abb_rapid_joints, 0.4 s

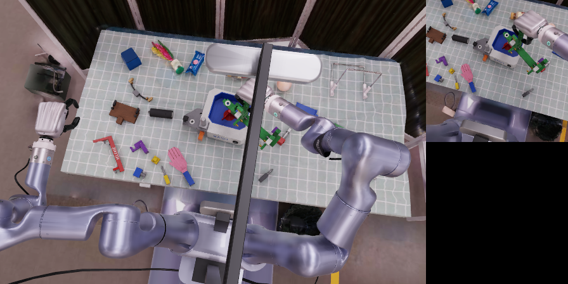R joints 101 -49 -17 -104 -66 33 12, 424 -39 264, -30 26 -92, 59 81 4, 13, tips -26 95 107, -46 107 132, -41 79 80, -55 82 68, -71 77 58. L joints 6 -48 -14 -89 92 81 -14, 319 500 284, 50 -41 -76, 85 7 52, 28, tips 9 100 121, 30 120 148, 33 77 94, 46 80 80, 63 78 73. Camera 20 15 1177, 28 4 -96, 14 -99 0
T_ROB_R: MoveAbsJ [101.4,-48.9,-16.7,-104.2,-66.0,32.9,12.1], vmax, fine, tool0;
T_ROB_R: g_MoveTo 12.6;
T_ROB_R: Set_thumb [-26.2,95.5,107.4];
T_ROB_R: Set_index [-45.6,106.7,132.3];
T_ROB_R: Set_middle [-41.4,78.6,80.1];
T_ROB_R: Set_ring [-55.1,82.1,68.0];
T_ROB_R: Set_little [-70.6,76.8,57.9];
T_ROB_L: MoveAbsJ [6.3,-47.6,-14.4,-89.4,91.6,80.8,-13.9], vmax, fine, tool0;
T_ROB_L: g_MoveTo 28.5;
T_ROB_L: Set_thumb [9.5,100.2,121.1];
T_ROB_L: Set_index [30.0,120.2,148.3];
T_ROB_L: Set_middle [32.6,77.4,94.2];
T_ROB_L: Set_ring [45.6,80.3,79.9];
T_ROB_L: Set_little [62.5,77.8,72.7];

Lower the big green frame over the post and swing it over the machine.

T_ROB_R: MoveAbsJ [107.9,-52.8,-12.6,-101.1,-56.7,25.4,14.2], vmax, fine, tool0;
T_ROB_R: g_MoveTo 0.0;
T_ROB_R: Set_index [-45.6,106.6,132.3];
T_ROB_L: g_MoveTo 32.4;
T_ROB_L: Set_thumb [9.4,100.4,120.7];
